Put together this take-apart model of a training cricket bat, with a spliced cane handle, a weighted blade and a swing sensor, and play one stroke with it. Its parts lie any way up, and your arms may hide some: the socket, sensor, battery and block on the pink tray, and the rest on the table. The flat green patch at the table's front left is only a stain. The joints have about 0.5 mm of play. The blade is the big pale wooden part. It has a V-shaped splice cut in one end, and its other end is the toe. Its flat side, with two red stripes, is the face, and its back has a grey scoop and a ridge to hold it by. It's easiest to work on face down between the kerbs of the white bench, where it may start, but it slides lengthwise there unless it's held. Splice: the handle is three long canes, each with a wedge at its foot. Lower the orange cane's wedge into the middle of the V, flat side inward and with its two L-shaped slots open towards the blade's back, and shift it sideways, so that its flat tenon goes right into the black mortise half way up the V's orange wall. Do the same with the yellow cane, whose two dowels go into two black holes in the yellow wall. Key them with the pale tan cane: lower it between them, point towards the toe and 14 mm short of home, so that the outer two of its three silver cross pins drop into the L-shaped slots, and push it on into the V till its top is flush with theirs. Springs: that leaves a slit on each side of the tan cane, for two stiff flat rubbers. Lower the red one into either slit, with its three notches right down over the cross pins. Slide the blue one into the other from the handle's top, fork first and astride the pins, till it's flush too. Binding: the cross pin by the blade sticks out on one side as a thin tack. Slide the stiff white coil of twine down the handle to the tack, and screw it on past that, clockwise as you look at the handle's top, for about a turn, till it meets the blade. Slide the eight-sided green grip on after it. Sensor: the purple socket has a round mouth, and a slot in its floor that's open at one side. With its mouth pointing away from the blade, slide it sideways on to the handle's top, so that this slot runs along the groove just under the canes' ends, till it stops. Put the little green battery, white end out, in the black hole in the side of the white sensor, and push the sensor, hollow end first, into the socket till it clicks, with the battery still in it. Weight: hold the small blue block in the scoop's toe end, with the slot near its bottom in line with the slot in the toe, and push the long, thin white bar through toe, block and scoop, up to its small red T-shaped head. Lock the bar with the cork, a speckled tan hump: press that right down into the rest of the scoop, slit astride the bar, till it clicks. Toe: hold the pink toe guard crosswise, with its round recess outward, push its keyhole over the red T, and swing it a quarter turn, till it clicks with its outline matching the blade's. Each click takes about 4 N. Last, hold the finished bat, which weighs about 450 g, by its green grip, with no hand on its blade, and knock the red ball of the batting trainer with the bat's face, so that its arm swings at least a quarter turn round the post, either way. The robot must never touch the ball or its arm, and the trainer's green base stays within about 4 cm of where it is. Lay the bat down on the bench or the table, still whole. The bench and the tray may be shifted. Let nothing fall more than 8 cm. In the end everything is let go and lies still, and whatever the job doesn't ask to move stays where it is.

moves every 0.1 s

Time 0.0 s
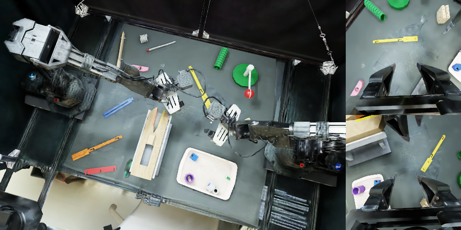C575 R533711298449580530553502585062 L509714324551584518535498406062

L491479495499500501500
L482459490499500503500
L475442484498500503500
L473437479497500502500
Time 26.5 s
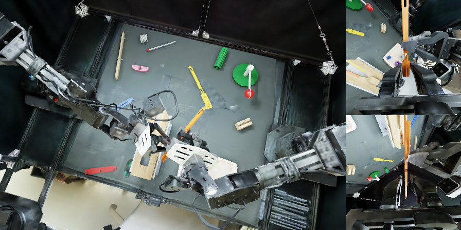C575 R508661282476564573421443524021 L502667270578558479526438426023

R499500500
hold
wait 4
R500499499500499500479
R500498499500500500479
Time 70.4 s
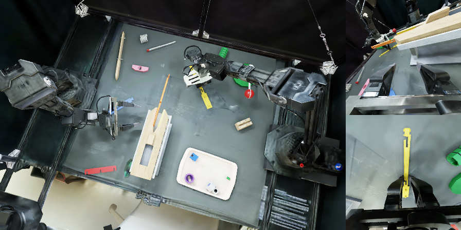C575 R531734345500600501592499539011 L469719307597523509499537407061

R499499502500500501490
R499499502
R499499501
R499499502
R499499502
R499499502
R499499502
R499499502
R499499501
hold
R499491501 L502485497507499497500
R499484501 L502471494514497494500
R499484502 L502474492510497495500
R497471503 L499470488510496496500
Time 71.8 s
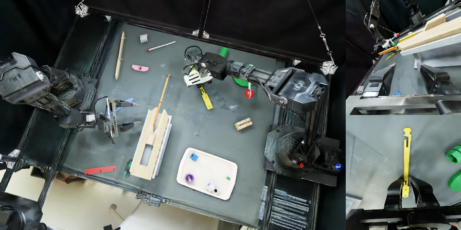C575 R531733343501600499592499539011 L469712307597518516505551414061

R495458503502500502490 L497465489514494496500
R485446496502499507490 L492461486516493499494
R476442488501498511490 L488461487516492502494
R471448483501497512490 L486468489513493505494
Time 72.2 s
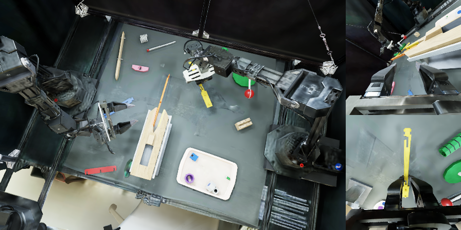C575 R527718341495600499592505539011 L467700304595513528511570429055

R470454482501497512490 L485475490509495507500
R471459482500497512490 L485480490508496508500
R480470489501498509490 L491487491504498505500
R481472489501498509490 L490488491503499505500
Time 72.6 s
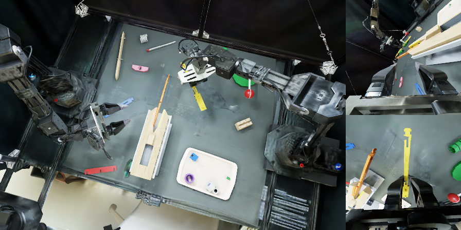C575 R520708335485599498590515542011 L462694303592518535508579439054

R477468487501498511490 L488488491504499508500
R472463483501497513490 L485486489505500510500
R478471488501497509490 L490490490502501507500
R478472488501497509490 L490491490502501507494
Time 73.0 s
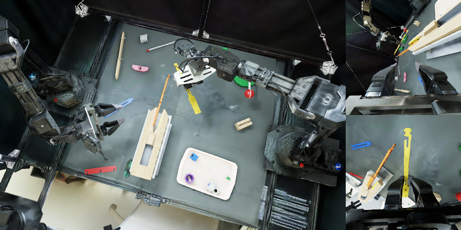C575 R513701329475597496587524543010 L458692302589525538500584445052

R476469486500498511490 L488491489503502509494
R472464482500497513490 L485489487504502511500
R479471487501498510490 L490491489501502507500
R478471487501498510490 L490492489500503508500
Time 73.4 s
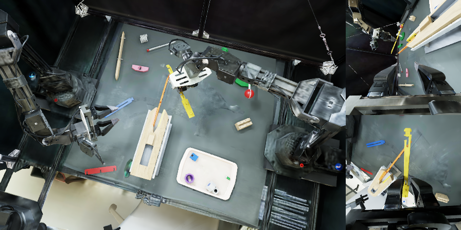C575 R506694324466594494583533545010 L453690301585534540489587451048

R475469485501498512490 L488492488502504510500
R470464481500497514490 L486491487503505512500
R478472486501498511490 L490492488500504507500
R478473485501498511490 L490492489500504507495
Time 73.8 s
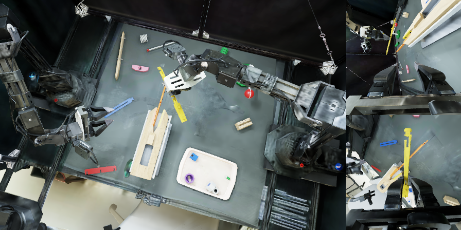C575 R498687318456589492578542546010 L449689300582542539476587456047

R475470484501498512490 L488492488501506509495
R470466479500497514490 L486491487501507512500
R478473485500498511490 L490492488500505508500
R478473485500498511490 L490492488499505507500
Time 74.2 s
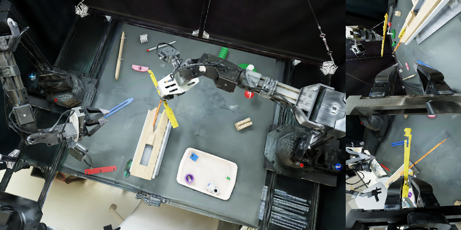C575 R491681312447584490572551547010 L445688298577551537463584461044

R474471483500498513490 L488492487500507509500
R469467478500497515490 L486491486501509511500
R477473483501497511490 L491492488499506507500
R477475483501497512490 L491492488499507506495
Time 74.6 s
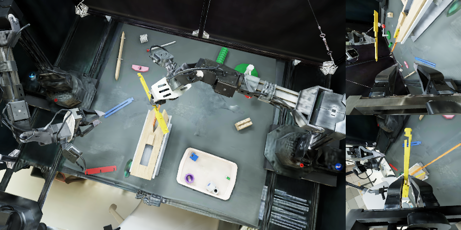C575 R482674305436576488563561548010 L440686297573560534450580468042

R473474482500498513490 L489491487499509508495
R468472478500497515490 L486490486500510510500
R477479483500497511490 L490491488499507507500
R477484483500497510490 L488489487499509509500
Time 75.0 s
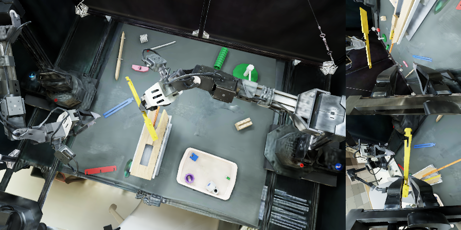C575 R475668299428568485554568549010 L436685295568566530439575474040

R473485482500498512490 L483487485499513512500
R473487483500498512490 L480485484499516514495
R477489483500498510490 L479484483499517515495
R486492491500499506490 L479483483499518514495
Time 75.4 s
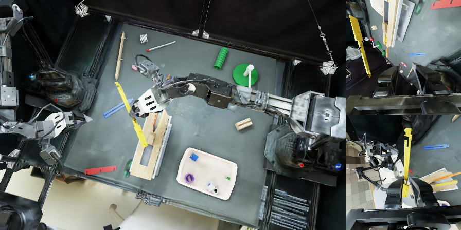C575 R468665294421560483546574549010 L429681292560578521423562489035

R492493497501499504490 L479481484498518514500
R496494501 L479479484497519513495
R496495501 L480478485497520512500
R497496501 L481476485496521511494
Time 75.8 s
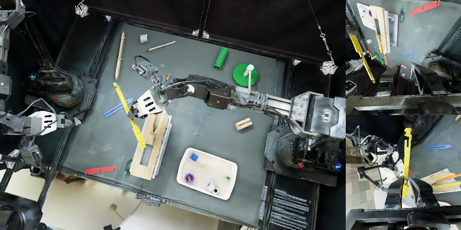C575 R467665293421558483545575549010 L422676290549587510413548508029

R497495501 L482475485495521511500
R497495501 L485471486495521510493
R497496501 L489467487494521508495
R497496501 L502462490493515505500
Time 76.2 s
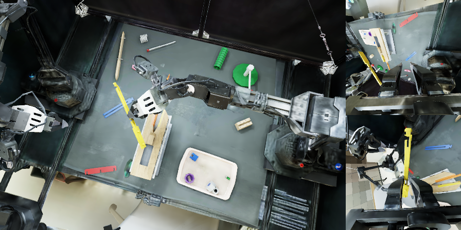C575 R467665293421558483544575549010 L417667287538592496412537531022

R497495501 L515460493493509501500
R497495501 L520463495494505499500
R497495501 L527470499496498497500
R498497501 L533476503497491495500
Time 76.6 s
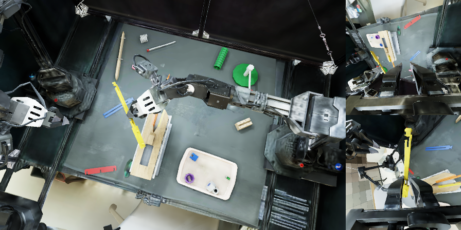C575 R466664293420558483544575550010 L424657287538592492413538532022

L536480504498488494500
L537483507500485493500
L539486510501484492500
L530489507500488493500
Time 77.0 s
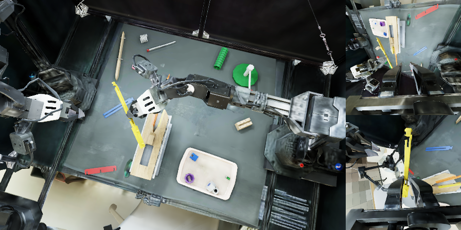C575 R466664293420558483543575550010 L436654291545589502412544517022

L530489509500486493500
L534489512500483492500
L527490509500487493500
L527491511500487493500
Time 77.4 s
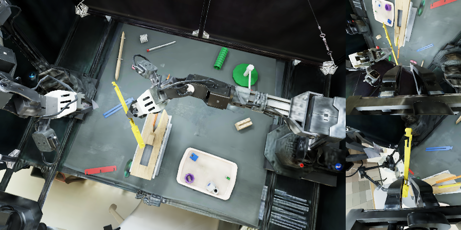C575 R466664293420557483543575550010 L446653297549586513413549503022

L527491511500486493500
L524492510500488494500
L520492508500490494500
L518492506500492494500
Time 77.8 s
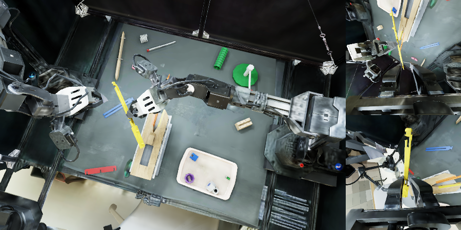C575 R466664293420557483543575550010 L452652301550584522415553493022

L518493507499492494500
L518494507499493494500
L515494504499495495500
L512496501499497496500
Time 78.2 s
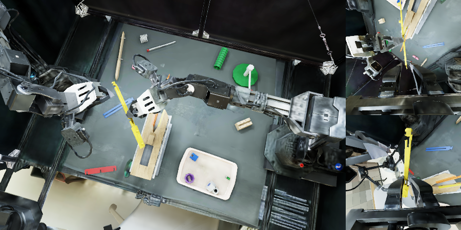C575 R466664293420557483543575550010 L456652304551582527418556487022

L511499500499498497500
L509499499498499497500
L508501499
L508502499
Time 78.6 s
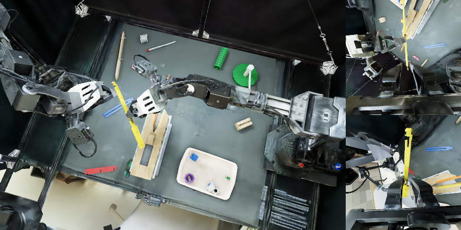C575 R466664293420557483543575550010 L458653305551581527419556486022

L508503499
L507501499
L505499497
L504497497
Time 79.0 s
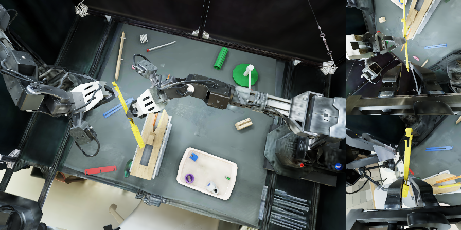C575 R466664293420557483543575550010 L459655305551581528419556485022

L504497497
L504497497
L504497497
L504497497
L504497497
L504497497
L504497497
L503497498
L502497499
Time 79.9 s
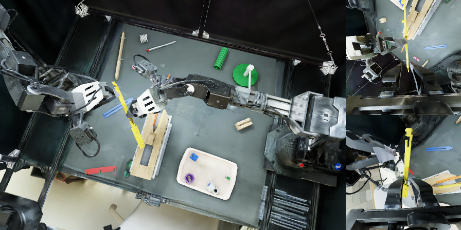C575 R466664293420557483543575550010 L459655305552581527419557485022

L502497499
L501497499
L501498499
hold
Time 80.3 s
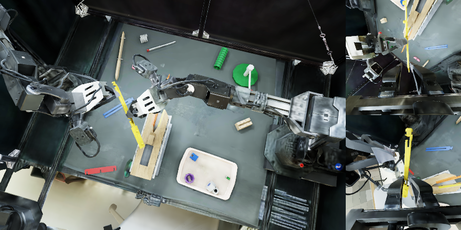C575 R466664293420557483543575550010 L459654304553581527420558485022

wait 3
L501504498498501499500
L502510496496501497500
L503514498496501497500
L503514500497501498500
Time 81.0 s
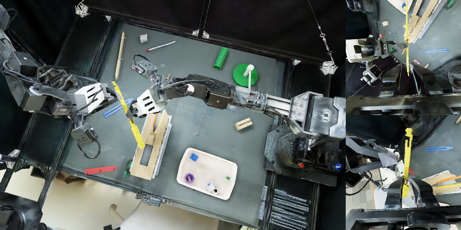C575 R466664293420557483543575550010 L461657303556580523421560483022

L502511501
L502510502
L501509503
L501508503
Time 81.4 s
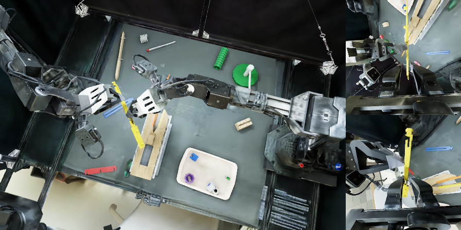C575 R466664293420557483543575550010 L462659303557580522422560483022

L501507503
L500507503
L500507502
L500507502
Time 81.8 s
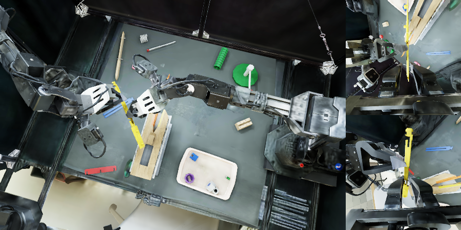C575 R466664293420557483543575550010 L463661303557580521422560482022

L499505502
L499505502
L498504501
L498504501
L498504501
L498504501
L498504501
L498504501
L498504501
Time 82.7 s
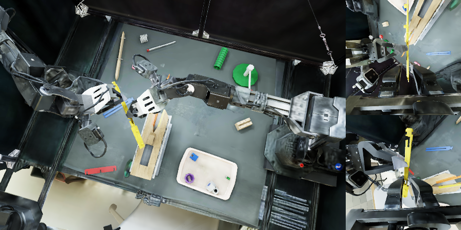C575 R466664293420557483543575550010 L463661304556580521422560482022

L498504501
L499502501
hold
hold
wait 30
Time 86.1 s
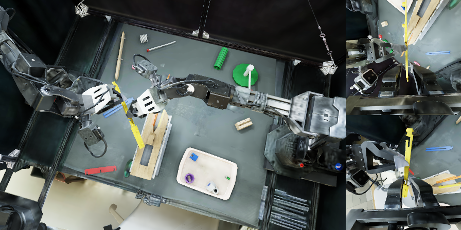C575 R466664293420557483543575550010 L463662304556580522422560483022

L499499500500500500478
L500500500500500500478
L500500500500500500491
L501499500500500500495
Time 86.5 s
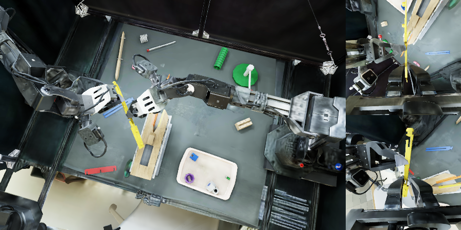C575 R466664293420557483543575550010 L463662304556580522421559483005

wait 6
R500500500499500500514
R499500499500500500505
hold
hold
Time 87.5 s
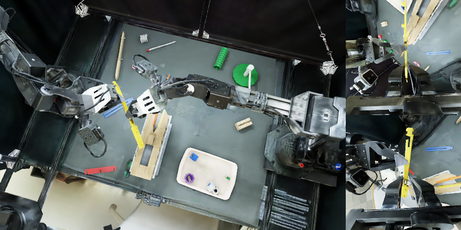C575 R466664293420557483543575550016 L463662304556580521421559483005

hold
hold
hold
R500500500500500500510
R500500500500500500510
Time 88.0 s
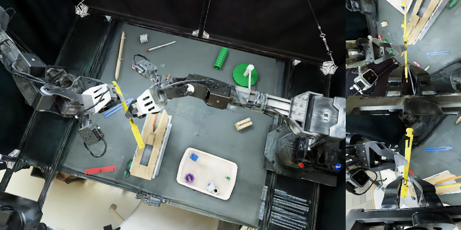C575 R466664293420557483543575550021 L463662304556580521421559482005

R500500500499500500507
hold
hold
hold
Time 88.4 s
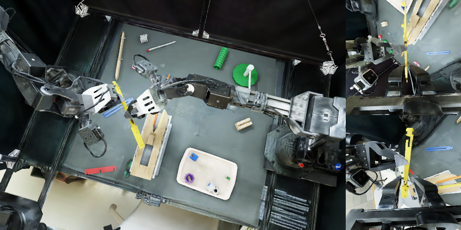C575 R466664293420557483543575549025 L463662304556580521421559483005

hold
R501499500
R503498500
R511492502
R519486504
R525480506
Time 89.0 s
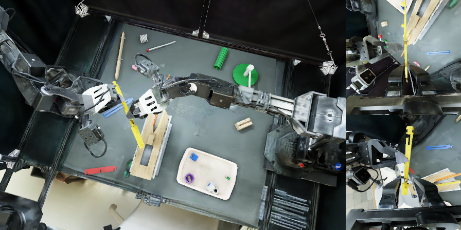C575 R469662293420557482543576549025 L463662304556580522421559483005

R528479508
R520487507
R512493504
R507499501
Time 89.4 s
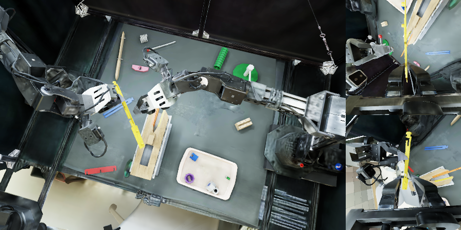C575 R474658295420557482543576549025 L463662304556580522421559483005

R505500501
R505499501
R505498501
R505498501
R505498501
R505498501
R504499502
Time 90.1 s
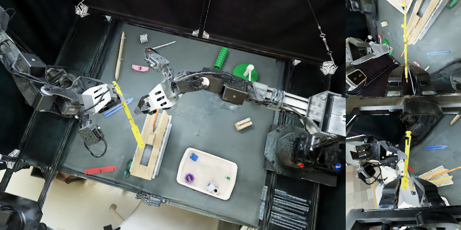C575 R475657294420557482543575550025 L463662304556580522421559483005

R502500501
hold
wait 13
R502500493493501497500
R504501486485502495500
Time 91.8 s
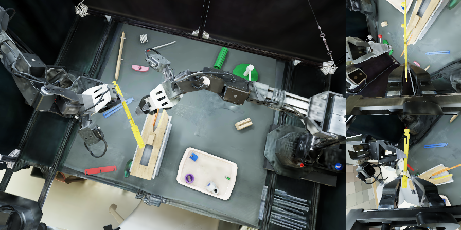C575 R476658293421558480545577545025 L463662304556580522421559483005

R505501482481503494505
R504501481480503494505
R505503481479502493505
R505505481479502493500
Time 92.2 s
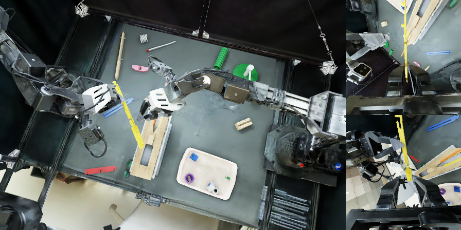C575 R478657286424557469552582524031 L463662304556580522421559483005

R506506481479503493500
R506507483479504492500
R506507482478503492500
R505504483479503492500
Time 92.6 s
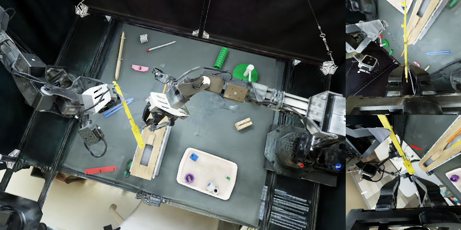C575 R480659280428554457560580500031 L463662304556580522421559483005

R505504484479504492507
R505504484479504492507
R506503485479504492506
R506502485479503492500
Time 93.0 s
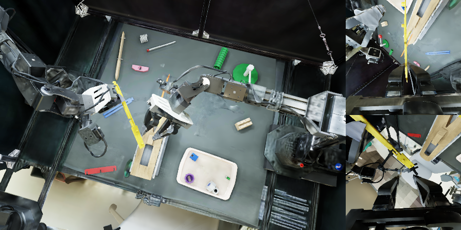C575 R482659275431549447567571478039 L463662304556580522421559483005

R506500486479503492500
R505500487479504492500
R505499488478505492505
R505498488478504493505
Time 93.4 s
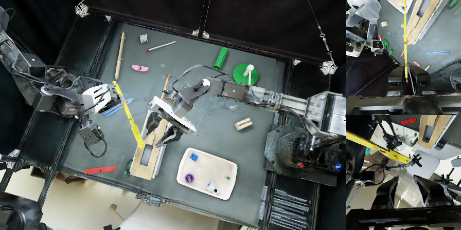C575 R483659270432541440571556458042 L463662304556580522421559483005

R505497489479504493505
R505497490479504492500
R505497492479505492500
R504497493479505493500
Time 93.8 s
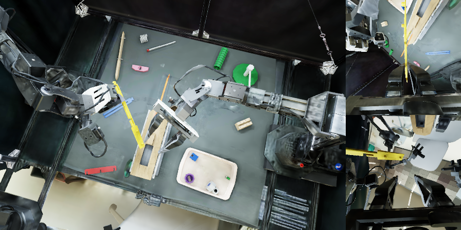C575 R485658267432532434573537442045 L463662304556580522421559483005

R504497494478505493505
R504497495478505492505
R503497496478505492505
R503497498478505493500
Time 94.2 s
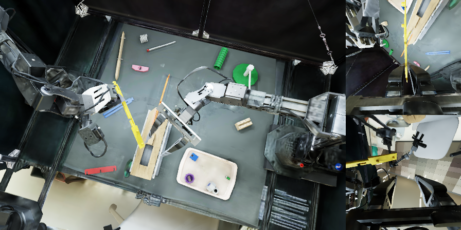C575 R486657265430521432571514431051 L463662304556580522421559483005

R503498499478505493500 L510502509498505505495
R503499501478505492500 L521502517495511511495
R503499502478506493505 L529506524493512514495
R502499503478506493505 L530511524491512514495
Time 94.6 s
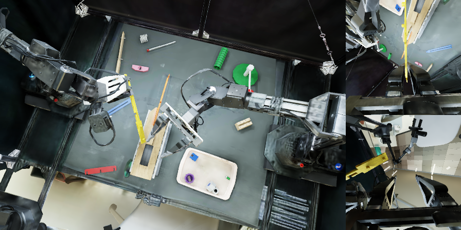C575 R487657266426510433566490425055 L470664310546588512412547492005

R502499502485503495500 L519509512493508509496
R502501503486503495500 L518512511493508509496
R502501504483504495500 L521517509493512511496
R501501503486504496500 L519515512494508509496
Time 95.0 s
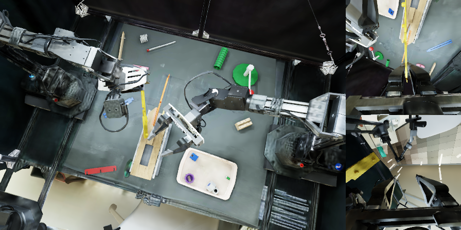C575 R488657267423503436561474425056 L477669316535594501406535500005

R501501504485504496505 L519516513493507509496
R502502506483504495505 L520520511493510511496
R502503505485504495500 L518518511494509510496
R502503506485504496500 L518520513494508510496
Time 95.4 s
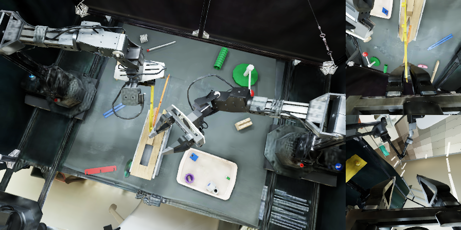C575 R488657269420497440556460428060 L484676322522597492403523509005

R502503507484504496500 L518523512493510510496
R502504507484504496500 L517523511493509510496
R502505509484504496500 L517525513494508509495
R502506509484504496500 L518527512494509510495
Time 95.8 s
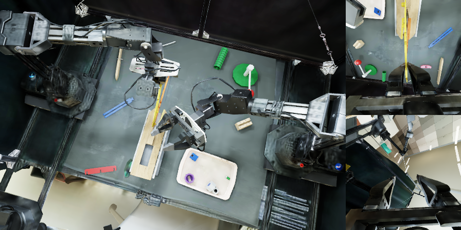C575 R489658271417491445550446432060 L491685327508598485402511519005

R502508510484505495500 L518529512494510510495
R502511513481506495500 L515525509494508508495
R503512515479507495500 L512520507495507506495
R504515517477507494500 L509516504496505505495
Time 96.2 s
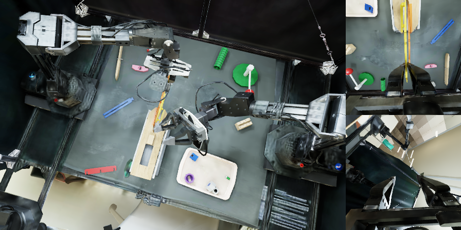C575 R490659275412484454543432441060 L496695332496598480404502528005

R505518519477508494500 L507513503496505504495
R506521521477509494500 L504505500497503502495
R506523522477509495500 L501499498
R507524524476509495500 L500496496
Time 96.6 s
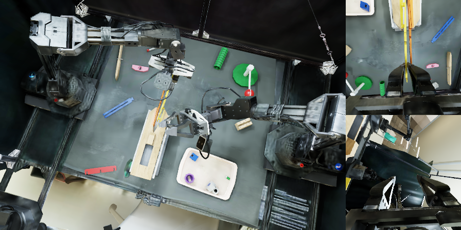C575 R493665283407479471533415458060 L498699333492597478405499530005

R509526524476510495500 L500496496
R510528525477511496500 L499495496
R512531525478511496500 L499495496
R513533525478511497500 L499495496
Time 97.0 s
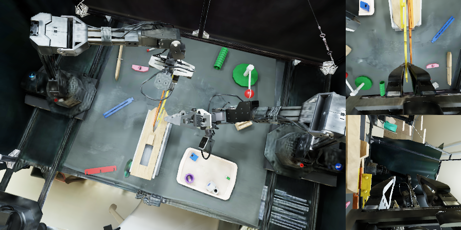C575 R496672292403476489526406476060 L498699333492597478405499530005

R514532524480510498500 L499495496
R511526518485507498500 L499495496
R509522514488506498500 L500496497
R508521511489505498500 L500496498
